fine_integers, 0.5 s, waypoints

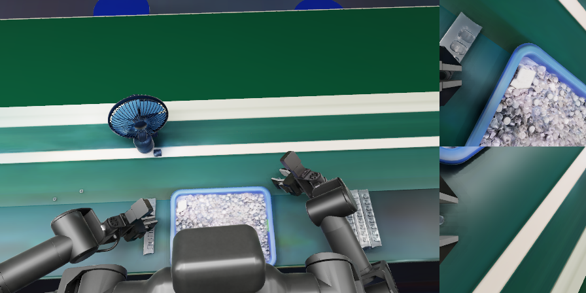R 389 -236 29, 43 42 -80, 70 -71 0, 38. L 251 208 36, 27 -47 -84, -87 -49 0, 11. Camera 18 -2 1214, 39 -2 -92, -4 -100 1
38922,-23571,2872,-25657,-10571,-8560,3808,25150,20842,3592,23870,-14012,7091,1117

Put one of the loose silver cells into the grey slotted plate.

38888,-23541,1832,-25656,-10557,-8488,2244,25170,20810,3609,23871,-14015,7084,568
